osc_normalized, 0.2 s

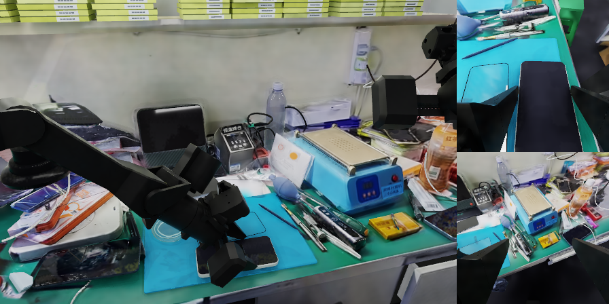R 351 -309 293, 76 0 -65, 1 -100 2, 86. L 346 -63 29, 24 -68 -69, -95 -32 -1, 68. Camera -71 -80 453, 88 10 -46, 12 -99 0

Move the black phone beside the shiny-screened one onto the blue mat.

[0.000, 0.000, 0.000, 0.000, 0.000, 0.000, -1.00, -0.001, 0.001, -0.042, 0.000, 0.000, 0.000, -0.33]
